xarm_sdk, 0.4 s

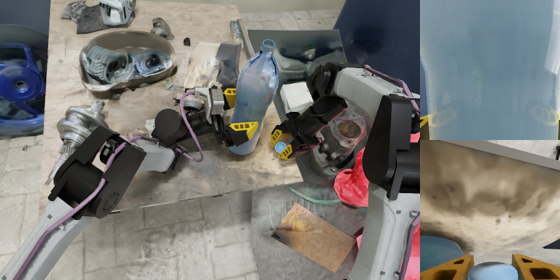R 388 -251 45, -18 49 -85, -92 -40 -4, 26. L 426 -157 152, 6 -93 36, -100 -6 0, 77. Camera -2 8 700, 53 -11 -84, -6 -99 9
right.set_servo_cartesian([387.5, -250.6, 44.7, -177.2, 31.5, -64.9])
right.set_gripper_position(238)
left.set_servo_cartesian([426.4, -157.4, 151.7, 0.7, -68.8, 92.8])
left.set_gripper_position(692)

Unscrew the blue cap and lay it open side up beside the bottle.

right.set_servo_cartesian([375.6, -241.2, 24.1, -180.8, 34.3, -66.4])
right.set_gripper_position(139)
left.set_gripper_position(598)
